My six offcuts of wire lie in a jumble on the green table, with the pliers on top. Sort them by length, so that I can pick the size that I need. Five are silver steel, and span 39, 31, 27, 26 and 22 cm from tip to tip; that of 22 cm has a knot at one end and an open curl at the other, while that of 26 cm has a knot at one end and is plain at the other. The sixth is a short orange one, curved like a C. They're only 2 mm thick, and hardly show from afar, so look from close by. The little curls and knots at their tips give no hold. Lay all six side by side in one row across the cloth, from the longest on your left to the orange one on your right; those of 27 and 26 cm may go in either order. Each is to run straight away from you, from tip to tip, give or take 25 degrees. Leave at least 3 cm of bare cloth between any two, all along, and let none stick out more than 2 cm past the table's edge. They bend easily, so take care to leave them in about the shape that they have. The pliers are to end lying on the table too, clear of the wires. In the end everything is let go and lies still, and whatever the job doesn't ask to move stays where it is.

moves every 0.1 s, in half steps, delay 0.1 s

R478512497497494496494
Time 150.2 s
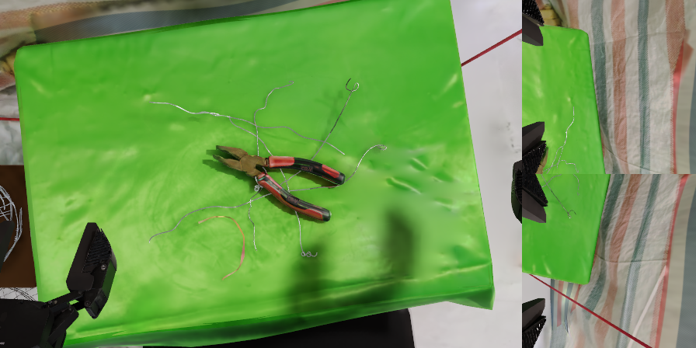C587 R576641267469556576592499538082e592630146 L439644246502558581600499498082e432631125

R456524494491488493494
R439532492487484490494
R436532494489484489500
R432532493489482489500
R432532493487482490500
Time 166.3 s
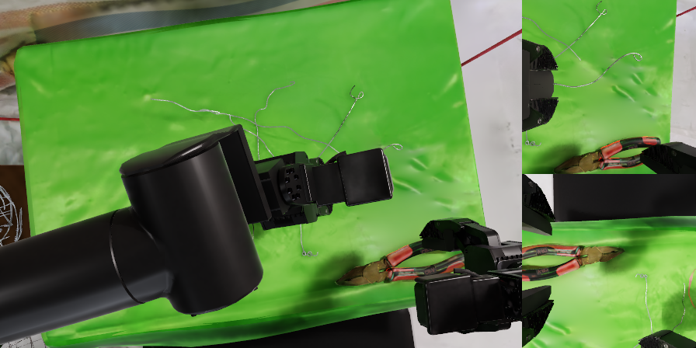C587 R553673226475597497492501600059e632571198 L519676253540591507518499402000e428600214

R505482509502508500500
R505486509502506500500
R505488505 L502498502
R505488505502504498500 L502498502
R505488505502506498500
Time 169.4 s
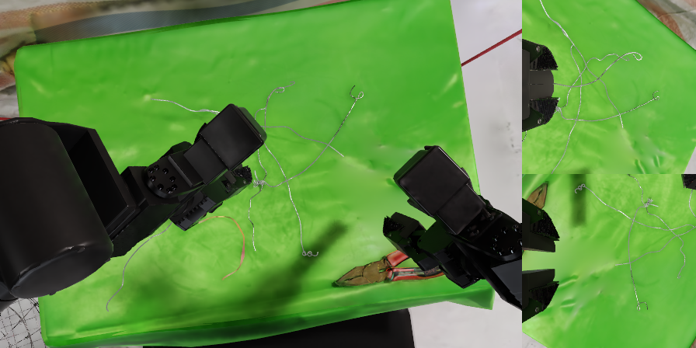C587 R545670246483596522574498567020e624576211 L487675262532591527565500424000e410605200

R479508525500536502500 L448500513500476500500
R481508526502538500500 L448502511500476500500
R481508526502538500500 L449504507498476498500
R479510523500536502500 L446502509498476500500e474490481
R479510523500536502500 L446502509498476500500e474488481
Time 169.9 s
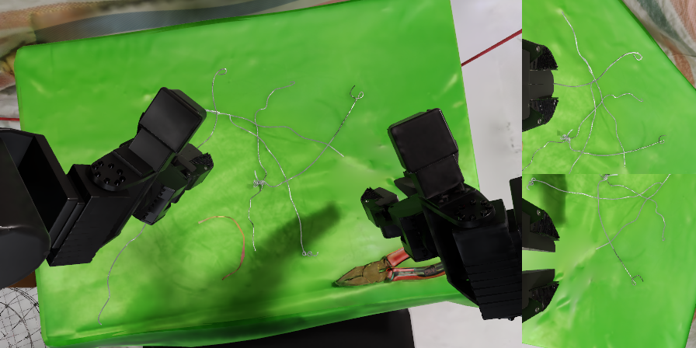C587 R540672254491596528592498538020e620581214 L473675266525591533579500439000e404605194

R481508524500538502500 L446502511500476500500
R479508523500538502500 L446502513500476500500
R481510526500538500500 L446504509498476500500
R479510523500536500500 L446502511500476500500
R479508523500536502500 L448502509500476498500
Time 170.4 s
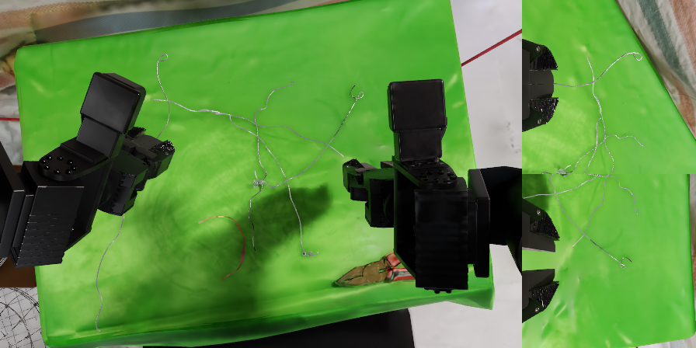C587 R535673261501595530600498504020e613587219 L459675269517591537591500458000e399603189

R479508523500538502500 L448502509500476498500
R481510524500538502500 L446502509500476500500
R481512522500538502500 L446506509498474500500
R483512520500538500500 L446510509498474500500
R484512518500536500500 L453520508500474500500
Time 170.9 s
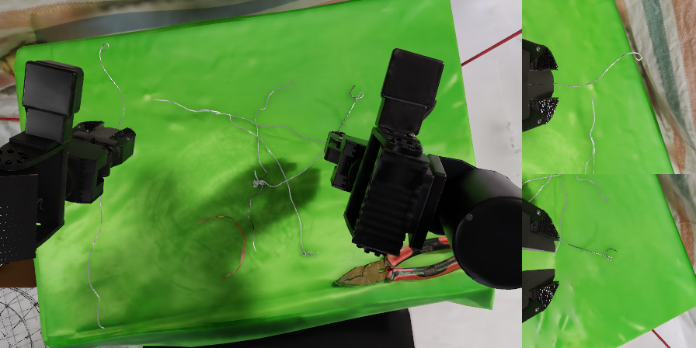C587 R531675268510595529595499470020e604594223 L445675272509591541598500479000e396603185

R484514518500536502500 L457528506500476500500
R486518516500538502500e455512520 L469542502498486498500
R488522513500538500500e453506522 L478550501
R490532513500520498500 L490550499
R491540511 L501546494
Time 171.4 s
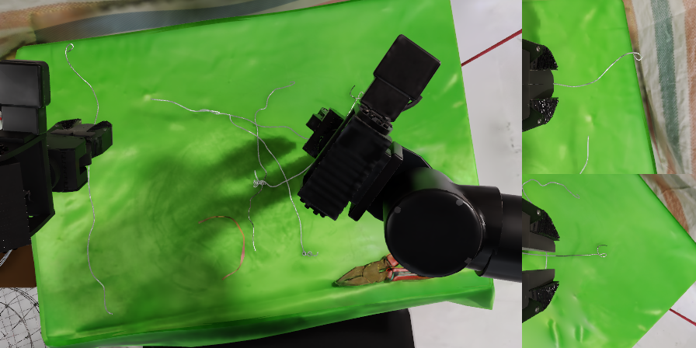C587 R527679273518595526581501442020e594599227 L436683275503591542600500493000e396605182

R495540507 L507538495
R496530501e484492512 L504526497e512518498
R498524498e488486515 L504520497e512516498
R500518502 L508518497
R500520498 L506516497
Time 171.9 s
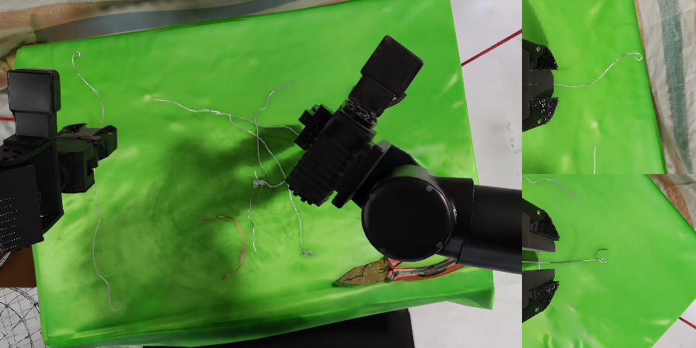C587 R526686275518595525581500441020e589599229 L435690274503591542600500493000e398608181

R499518496 L506514499
R499518494e491490509 L506514499
R497516494e491486511 L506514497
R500510500 L506514497
R500512500 L506514497
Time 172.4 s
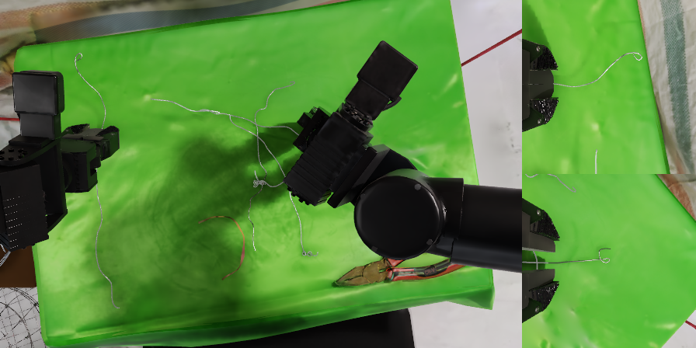C587 R526690275518595525581500441020e588598230 L435693274503591542600500493000e398609182

R498510498 L506510497
R499508494 L506506497
R499506494e495492505 L504504497
R499504494e497492506 L506504497
L504502499
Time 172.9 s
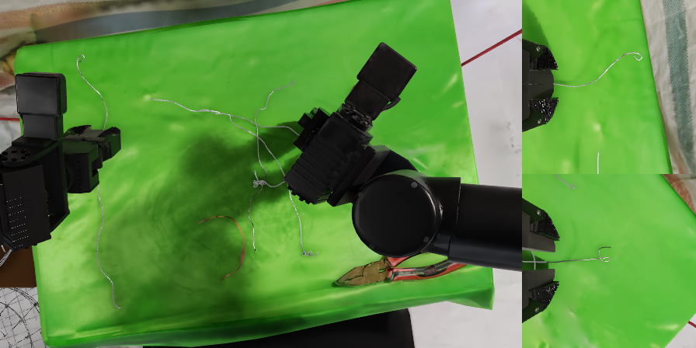C587 R527692275518595525581500441020e587598231 L436694274503591541600500493000e399609181

R497500496
R497502496
hold
hold
hold
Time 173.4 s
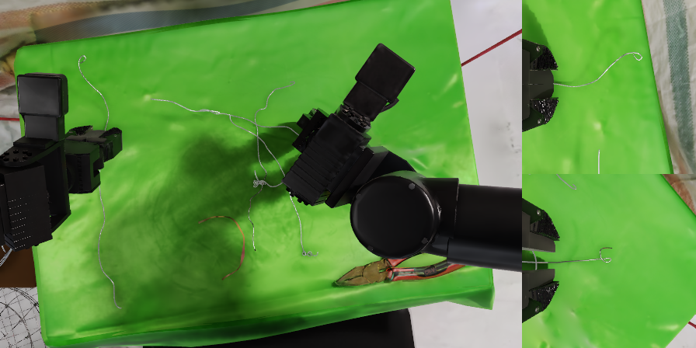C587 R526692275518595525581500441020e587597231 L436694274504591541600499492000e399609181

hold
R502504500
R504508501
R506510499
R506512497
R504514499e495492505
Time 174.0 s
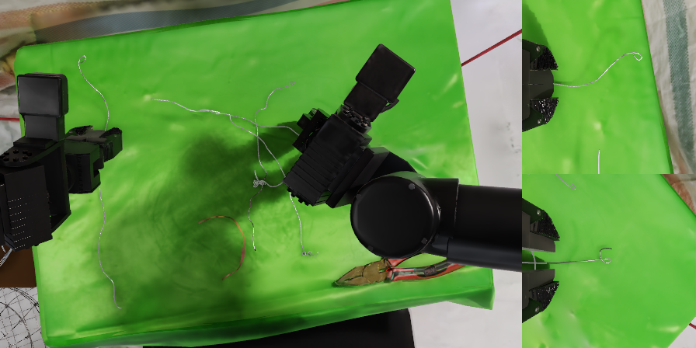C587 R526693275518595525581500441020e587597231 L436694274504591541600499492000e399609181

R504512501e493490507
R503506504
R504506502
R502508500
R504510501
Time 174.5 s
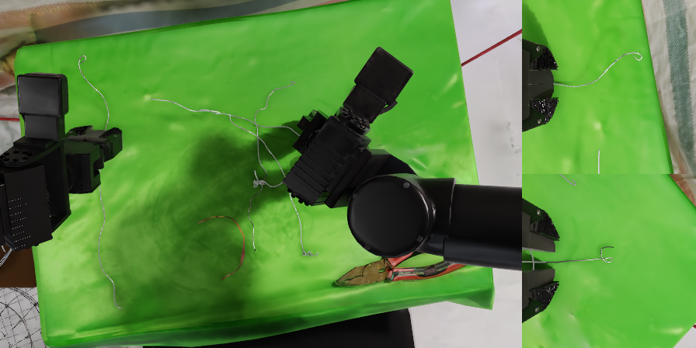C587 R526695275518595525581500441020e586597232 L436694274504591541600499492000e399609181

R504512499
R504510499
R500500500
hold
R500500500
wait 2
R502500498500500500479 L500500500500500500520
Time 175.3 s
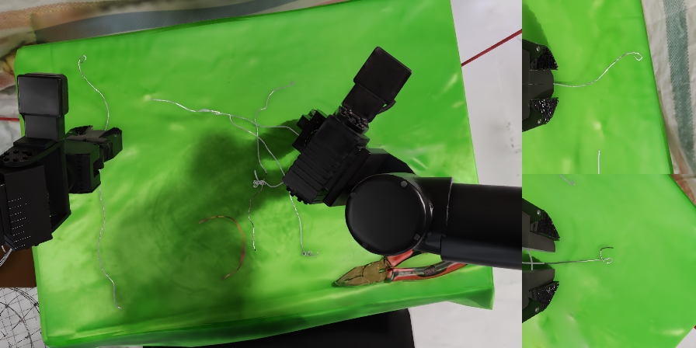C587 R526695275518595525581500441020e585597232 L436694274504591541600499492000e399609181

R502500500500500500480 L500500500500500500520
R502502498500500500486 L500500500500500500516
R504502499 L500500500500500500507
R504502499
R502502498
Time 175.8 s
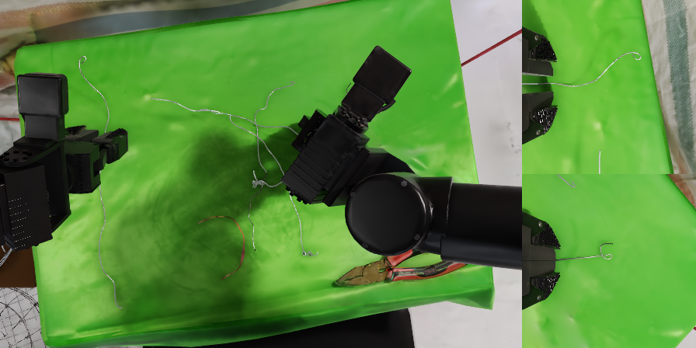C587 R526695275518595525581500441000e586597232 L436694274504591541600499492019e399609181

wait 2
R504476499 L500476498
R508452497 L500450498
R505434507 L500422502502506500500
R499428510 L501406506502510500500
R497454508 L503416506502514502500
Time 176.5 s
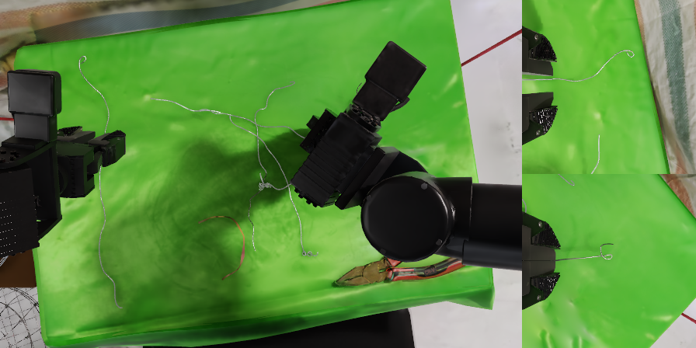C587 R529687274519595524581499441000e589593232 L438685272506591540599499489019e397606182

R493480507 L503436506502518502500
R495492505e493478511 L501454504502516500500
R495494505e492474513 L501462504502512500500
R495490509 L498476502502508500500
R495494505 L500480502502506500500
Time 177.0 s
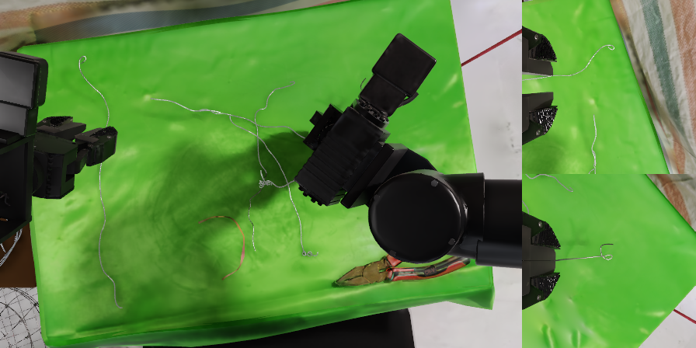C587 R529683275519595525581500441000e590588234 L439672273511591540597499476019e394601184

R496496501 L498482502502506502500
L499478504502506500500
Re491476511 L498482504500506500500
Re490476513 L496484503
R501496504 L498484504502504502500
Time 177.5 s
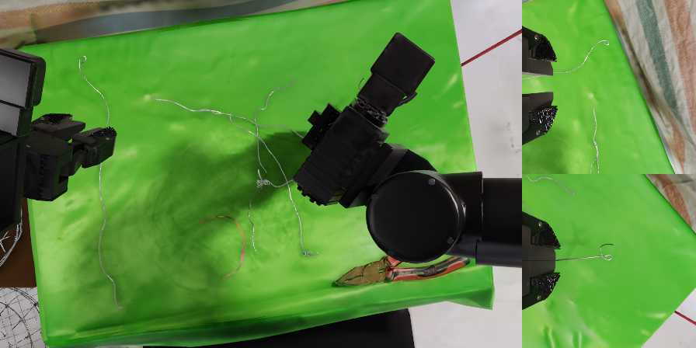C587 R528683275518595525581500441000e589587235 L440668272513591539596499471019e393599185

L500484500
L500486502502504500500
L496492501
L494494503
L496496503
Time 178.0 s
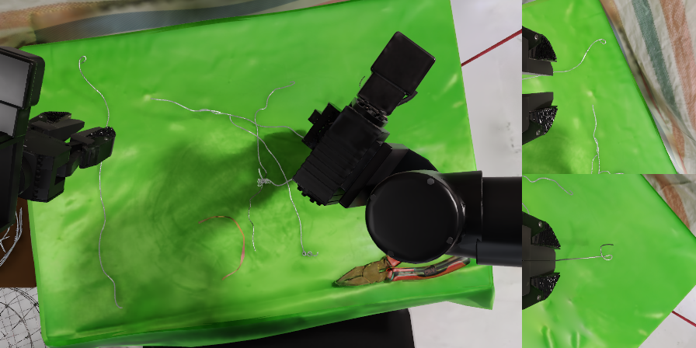C587 R528683275518595525581500441000e589586235 L441666272514591539595499468019e393598185

L496496503
L496496503
L496498501
hold
hold
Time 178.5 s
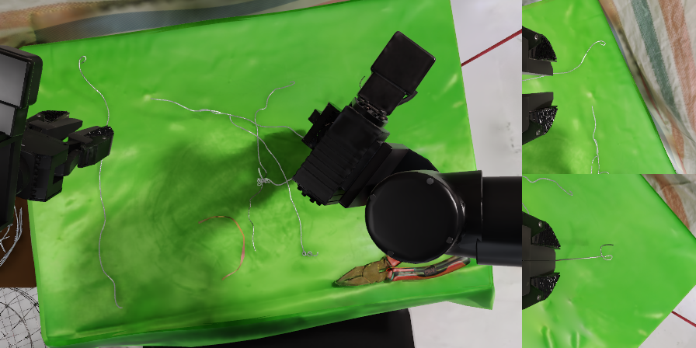C587 R528683275518595525581500441000e589585235 L440666272514591539595499468019e393598186

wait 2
R502500500500490500500 L524506503500512500500
R506500503500480500500 L548512504500524500500
R514500504500474500500 L566518503500532498500
R514500504500472500500 L566518503500534498500
R514500502500472498500 L566518505502536500500
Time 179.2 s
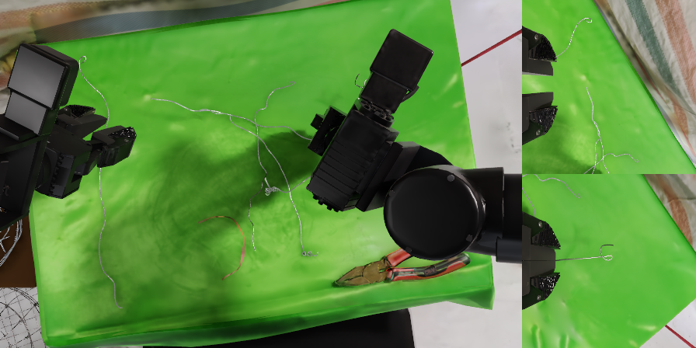C587 R529683275514595527589501454000e592583235 L449668273521591537588499452019e395598189

R512500504500472498500 L568518505502536500500
R512500504500472500500 L568520503502534498500
R514500504500472500500 L566520505500534498500
R516500504500472498500 L566520503500534500500e523486537
R514500504500472498500 L566518507502534500500
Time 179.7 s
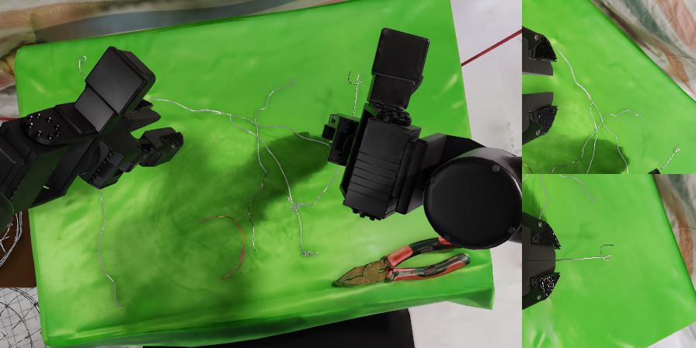C587 R531683275506595530598501479000e598578233 L465673275533590529569498428019e400596197

R515502506500472500500 L566520505502536500500
R515502506500472500500e519492490 L564522504502536500500
R515504506500472498500e517496490 L564522502502534500500
R511504506500474500500 L564522502502534500500
R510504503500474500500 L564520502500534498500
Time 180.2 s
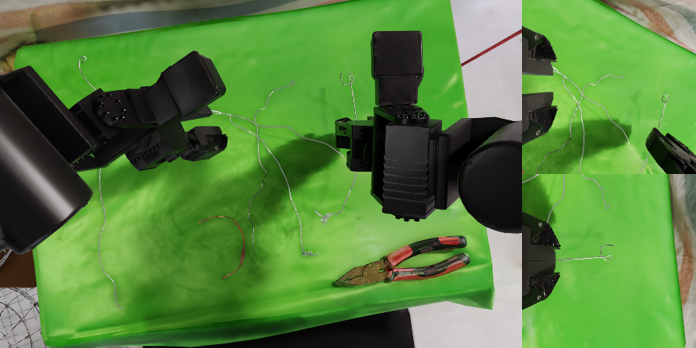C587 R532684276497595530600501506000e601575232 L482677276542589519543499410019e408594206

R513504506502472498500 L564520504500534500500
R514506504502472498500 L560522504502534500500
R514506504500474498500 L560522504502534498500
R512502504500486498500 L534516500500522500500
R513516506 L526518501502516500500
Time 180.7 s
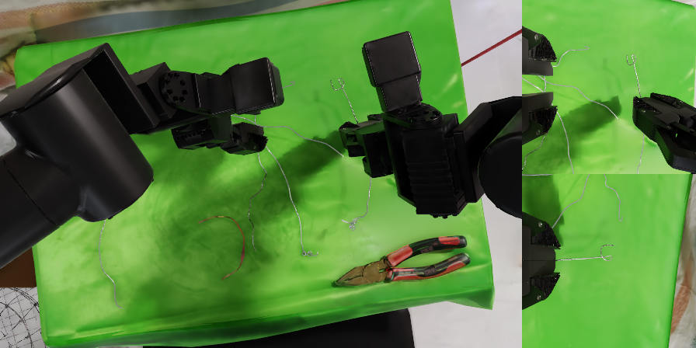C587 R534685276490595530595501530000e603573231 L497682277547588506515499401019e418593213

R514530504 L528520504502518500500
R516536502 L531522498500518500500
R510528501 L519522496500508500500
R506520501 L508522499
R502516500 L506524497
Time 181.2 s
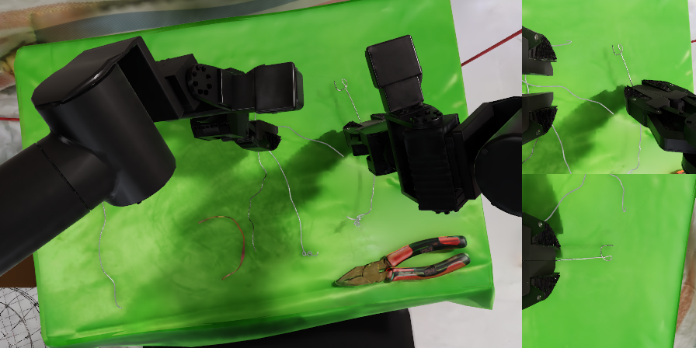C587 R536690277490595530595500531000e602575232 L502686278547588502504500400019e425594215

R502514500 L509520495
R504514501e501516496 L507518495
R504514501e502516496 L507516495
R504512501 L507516495
R506510501 L506516497
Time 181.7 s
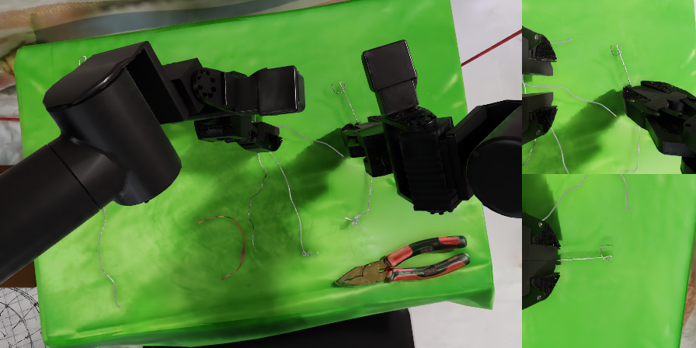C587 R536693277490595530595500531000e601577231 L503689278547588502504500400019e426596215

R502506500 L506512497e509516495
L505508495e507512495
L507504493
R504502502 L505502495
L504502497
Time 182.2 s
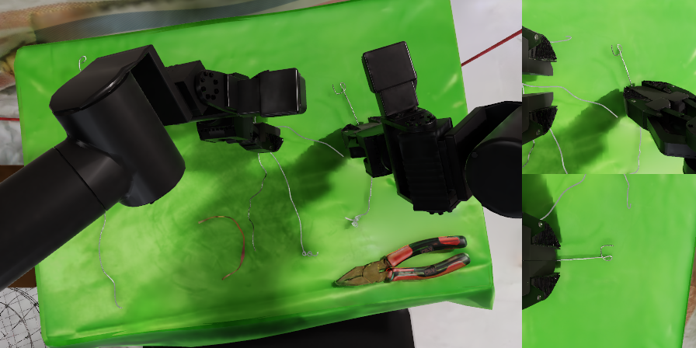C587 R536694276490595530595500531000e601578231 L503691278547588502504500400019e427598215

L504504497
L502504496
hold
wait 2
L500506500
L498510498
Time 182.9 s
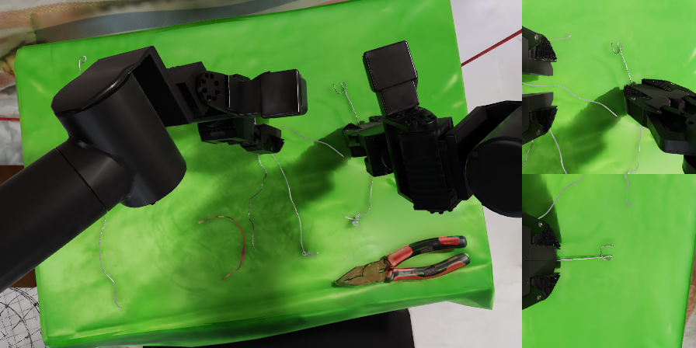C587 R536694277490595530595500530000e601578231 L504691277547588502504500400019e427598215

L496512498
L496514498
L496516499
L500514500
L500510500
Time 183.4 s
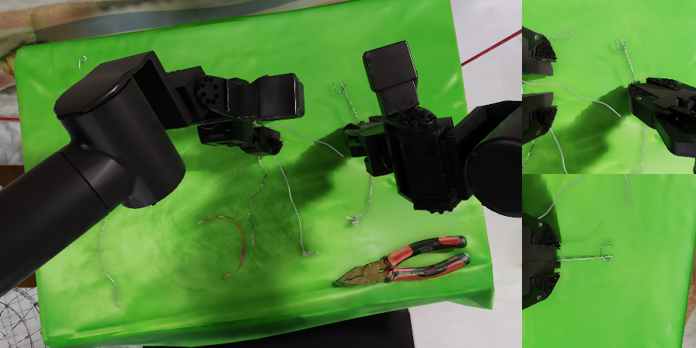C587 R536694277490595530595500530000e601578231 L503694277548588502504500400019e428599214

L500508500
L498508500
L498508500
L498510502
L500500500
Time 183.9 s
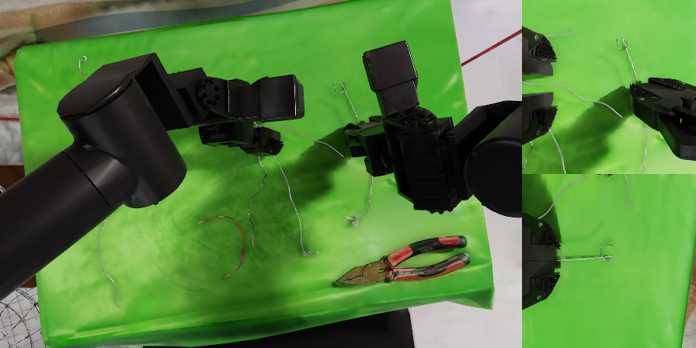C587 R536694277490595530595500530000e601578231 L504695277548588502504500400020e429600214

L500500500
L500498500
L498500502
hold
R500500500500498500520 L498500502500500500480
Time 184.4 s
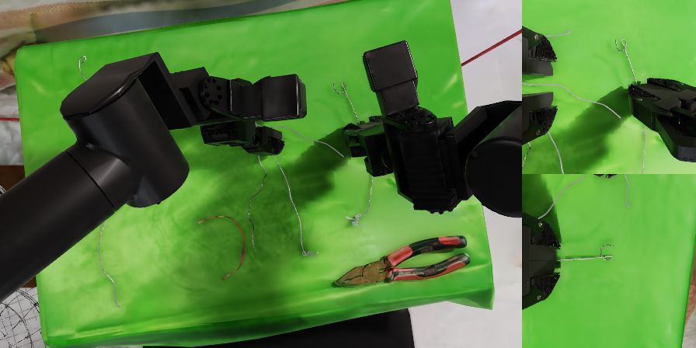C587 R536694277490595530595500530000e601578231 L504695277548588502504500400020e429600214

R500500500500498500520 L498498502500500500480
R500498500500500500517 L496500501500500500487
R500498500500500500507 L494502501
L496502501
L496502499
